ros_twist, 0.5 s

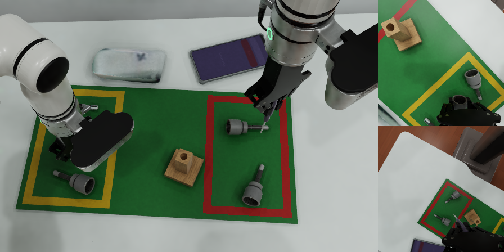R 367 -143 238, 0 0 -100, -46 89 0, 10. L 407 169 45, 7 7 -100, -64 77 0, 30. Camera 100 -4 763, 42 -4 -91, -9 -100 0

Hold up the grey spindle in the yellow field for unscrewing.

right_twist: {linear: {x: 0.000, y: 0.001, z: 0.001}, angular: {x: 0.00, y: -0.01, z: -1.34}}
right_gripper: {position: 0.000}
left_twist: {linear: {x: -0.013, y: -0.024, z: 0.119}, angular: {x: -0.13, y: 0.00, z: 0.07}}
left_gripper: {position: 0.000}
